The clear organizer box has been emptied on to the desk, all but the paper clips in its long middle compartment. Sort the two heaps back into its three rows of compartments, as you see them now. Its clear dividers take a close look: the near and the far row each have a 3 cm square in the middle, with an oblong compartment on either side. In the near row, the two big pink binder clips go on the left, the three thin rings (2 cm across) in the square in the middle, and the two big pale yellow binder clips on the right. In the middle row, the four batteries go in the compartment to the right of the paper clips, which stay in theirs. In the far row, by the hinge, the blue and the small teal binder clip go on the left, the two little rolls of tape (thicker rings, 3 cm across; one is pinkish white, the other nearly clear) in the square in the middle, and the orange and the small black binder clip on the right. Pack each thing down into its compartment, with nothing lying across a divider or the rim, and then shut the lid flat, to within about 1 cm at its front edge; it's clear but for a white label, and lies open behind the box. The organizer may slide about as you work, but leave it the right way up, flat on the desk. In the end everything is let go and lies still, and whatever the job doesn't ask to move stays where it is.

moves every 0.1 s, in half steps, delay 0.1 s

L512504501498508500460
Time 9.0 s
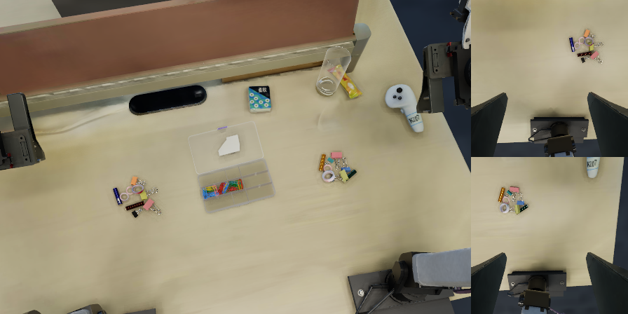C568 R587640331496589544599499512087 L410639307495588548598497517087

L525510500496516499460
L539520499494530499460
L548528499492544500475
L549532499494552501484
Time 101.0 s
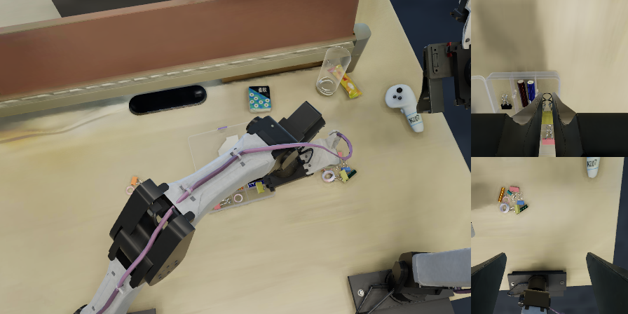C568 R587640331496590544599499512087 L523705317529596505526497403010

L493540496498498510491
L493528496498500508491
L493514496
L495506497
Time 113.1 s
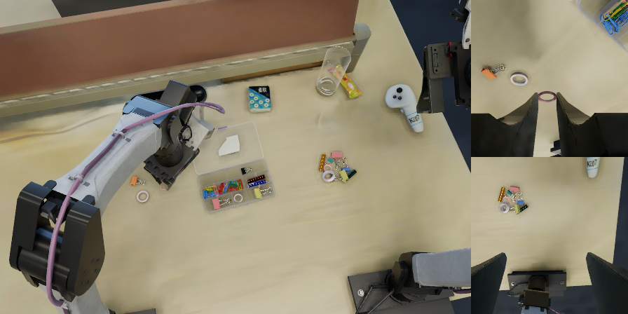C568 R587640331496590544599499512087 L463701316503600501579498439019

L569516496501508496490
L576522493499510498490
L592524495500514498490
L571526494498510500490
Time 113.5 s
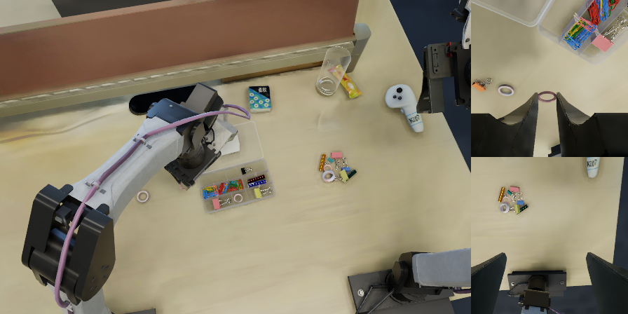C568 R587640331496590544599499512087 L474699315505600504574499433019

L567528493498508500490
L576530493499510498490
L590532492500512498490
L570530490498510500490
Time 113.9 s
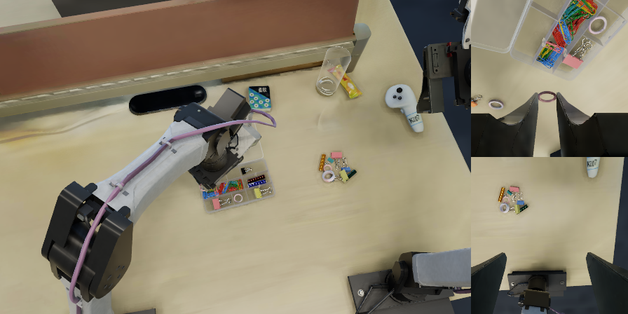C568 R587640331496590544599499512087 L485700315507600505569499428019

L562534490498510500490
L559536493498508500490
L559540495498508500490
L558540491498510500490
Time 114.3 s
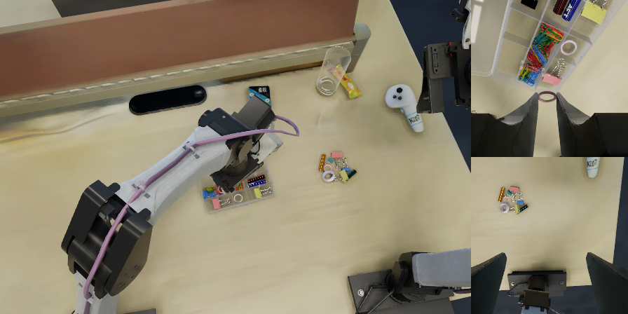C568 R587640331496590544599499512087 L494702314508599506564499424019

L547536493498508500490
L534538494498506500490
L526542494
L520544492496504501490
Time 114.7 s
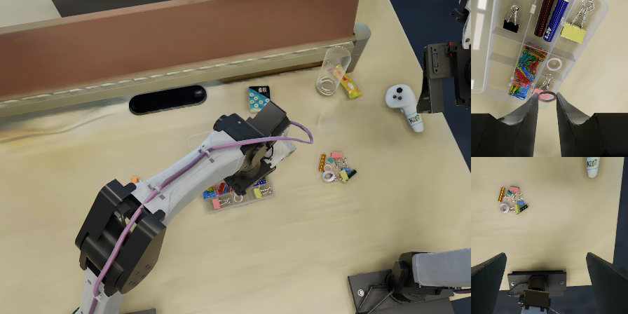C568 R587640331496590544599499512087 L500704314510599507561499421019

L517548490495506503490
L515550487495506503490
L514552485493506504490
L507552481492506506490
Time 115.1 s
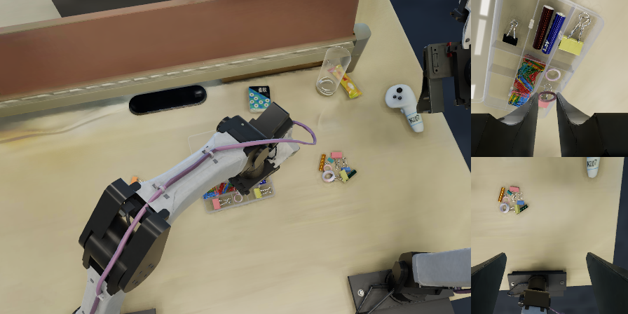C568 R587640331496590544599499512087 L503706315512599509560500420019

L504548482492506506490
L502542482493506504490
L500542482492506506490
L499542479492504506490
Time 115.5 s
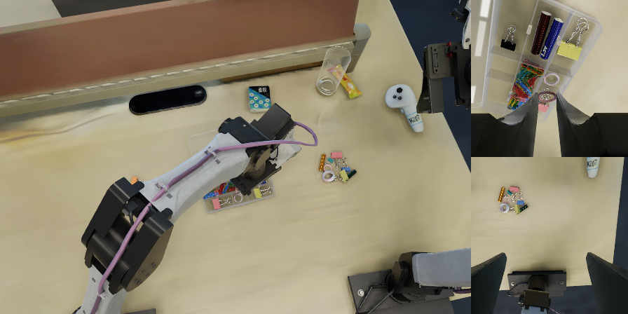C568 R587640331496590544599499512087 L503707315513599509560499420019

L499542479492504506490
L498536481492504506490
L498524489495502505490
L499510496
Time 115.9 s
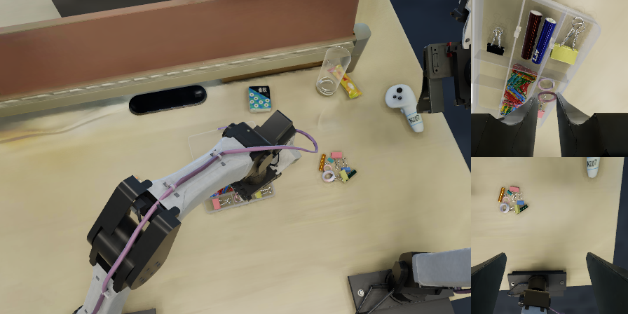C568 R587640331496590544599499512087 L503711313510599506559499419019

hold
hold
hold
hold
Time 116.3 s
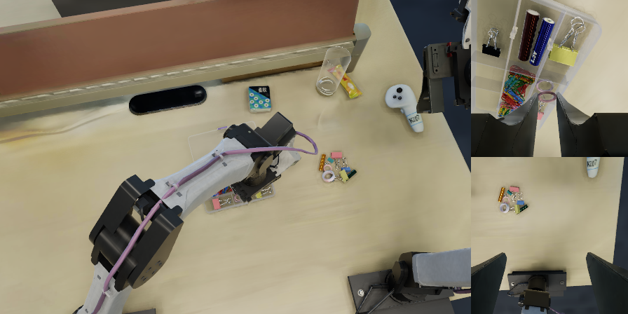C568 R587640331496590544599499512087 L503712312509599505559498419019

L500498500500500500514
L500498500500500500510
L500498500500500500507
hold
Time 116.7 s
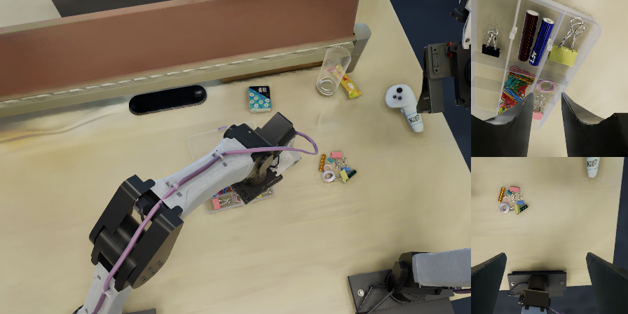C568 R587640331496590544599499512087 L503712312509599505559498419030

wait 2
L500494500
L500492502
L501486502
L501480502
L497470505503508497500
L494458509503514495500
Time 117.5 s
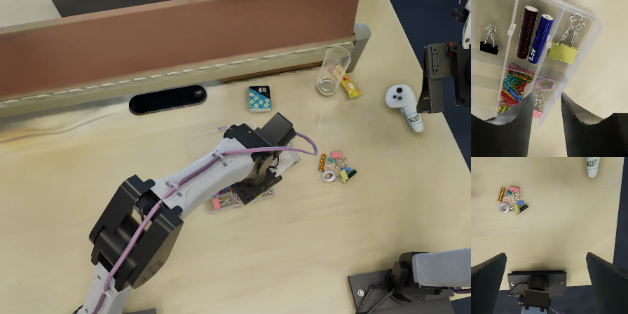C568 R587640331496590544599499512087 L502712312509600504558498419029

L466450515506524493500
L444442520507532489500
L446444520509526490500
L439452525509526490500
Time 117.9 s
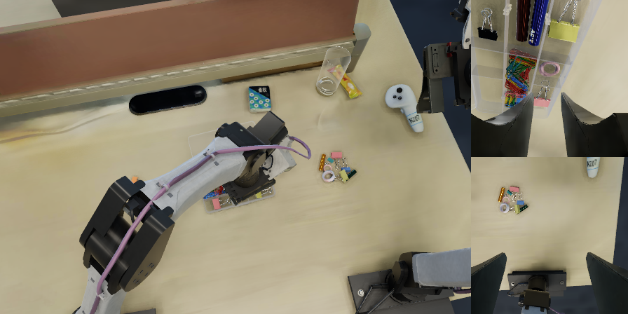C568 R587640331496590544599499512087 L497709311509600501549497413029

L431464521506528491500
L419466520506530491500
L414466525509532490500
L416466525509534488500
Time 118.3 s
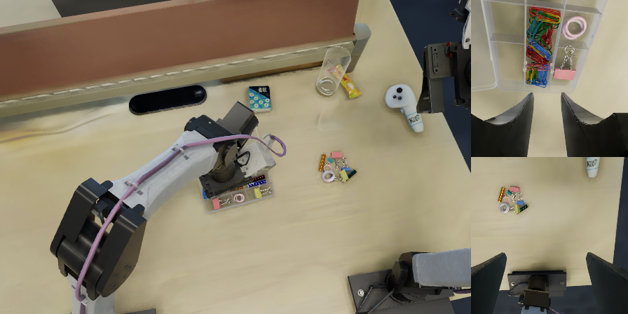C568 R587640331496590544599499512087 L485707313511599499538495408029

L418468526509534488500
L418474524509536490500
L417476522509536490500
L417478520507536489500
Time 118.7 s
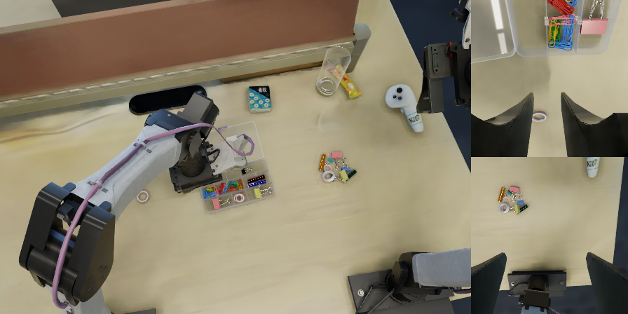C568 R587640331496590544599499512087 L471706316515599498524494403029

L445478514506528491500
L445480514506528491500
L436482510506530491500
L419484512506532491500
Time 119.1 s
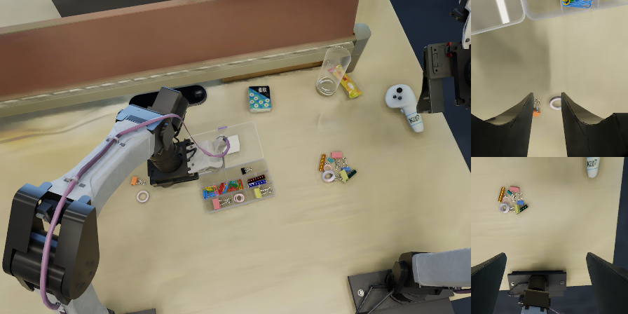C568 R587640331496590544599499512087 L460706319518598497511495401029

L440482511506524493500
L451486509506526493500
L455490508506524491500
L451492509506524491500
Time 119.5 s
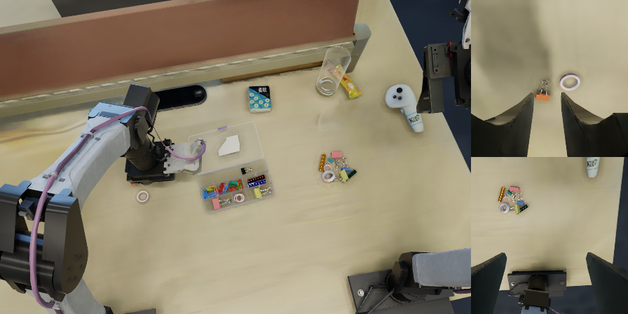C568 R587640331496590544599499512087 L450706321519598495499495400029

L454494506504520493500
L464494504501518494500
L477502501501516494500
L485508503501512494500
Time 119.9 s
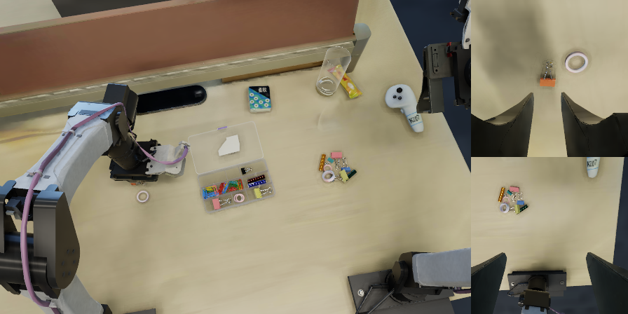C568 R587640331496590544599499512087 L443706322521598494490496401029

L490514500501510496500
L491518496499508496500
L490522498499506496500
L490522500499506496500
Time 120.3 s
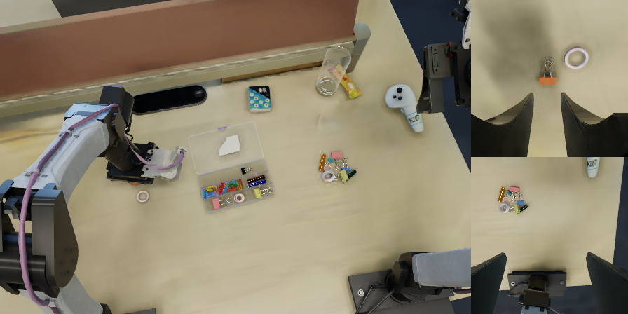C568 R587640331496590544599499512087 L441708322521597493484497401029

L492518498
L494512499
L494506499
L494504499
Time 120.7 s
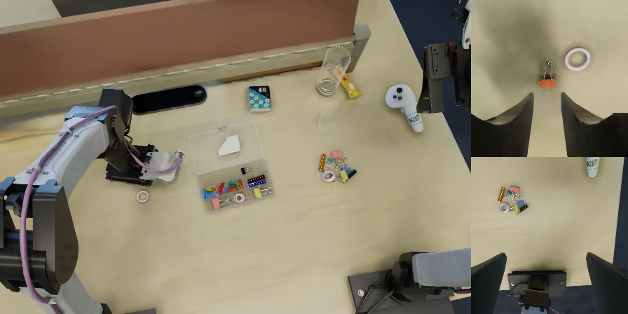C568 R587640331496590544599499512087 L441710322522597493481497402029

L496504499
L496504499
L497504497
L499504498
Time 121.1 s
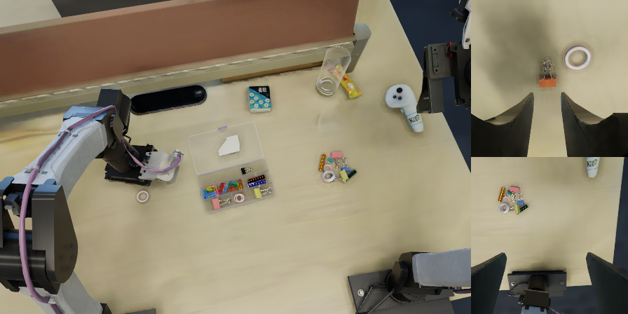C568 R587640331496590544599499512087 L440710322522597493481497402029

hold
hold
hold
hold
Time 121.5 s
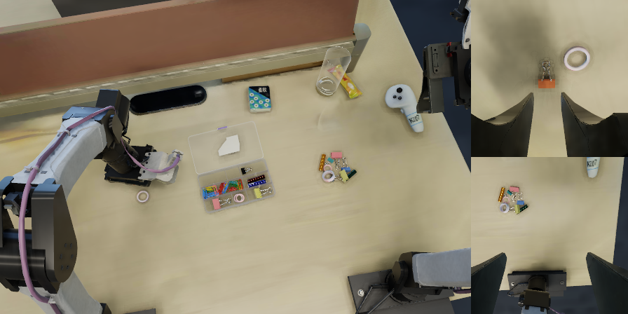C568 R587640331496590544599499512087 L440710322523597492482497402029

L500508500
L500514498
L501524496
L501528496
L500528498
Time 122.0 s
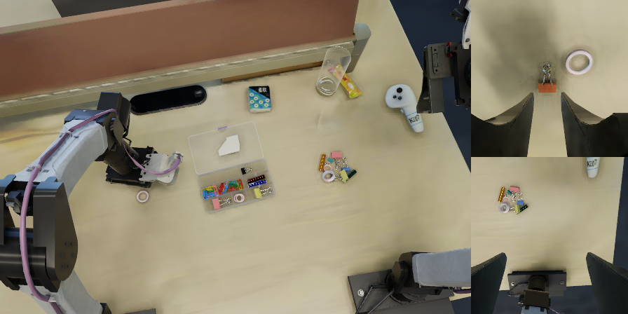C568 R587640331496590544599499512087 L440713322523597493482497402029

L500524498
L500514500
L502504500
hold
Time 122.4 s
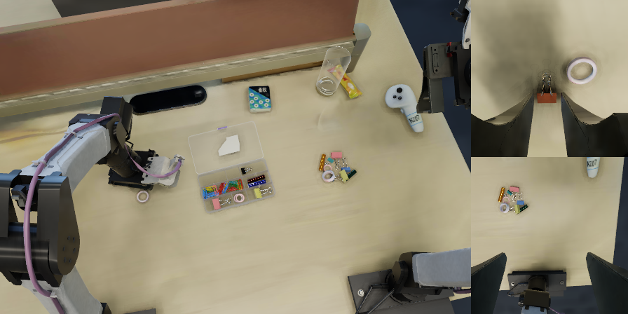C568 R587640331496590544599499512087 L440717322523597492482497402029

hold
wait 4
L502500500498498501481
L501500502498498501481
L500500502500498500489
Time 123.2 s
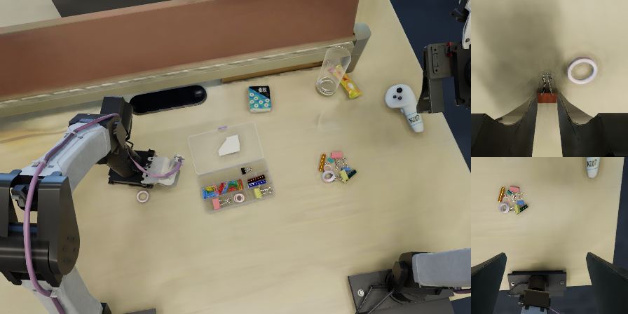C568 R587640331496590544599499512087 L440717322523597493482497402020

L499500504500498500491
L500500502500500500491
L501500502500500500492
L501498502
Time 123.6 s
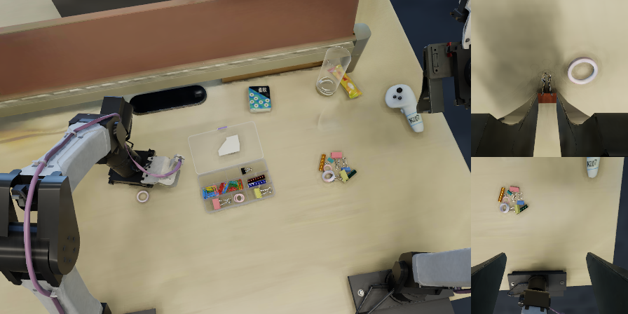C568 R587640331496590544599499512087 L440717322523597493482497402019

L500494502
L500488502
L500482502
L500470502
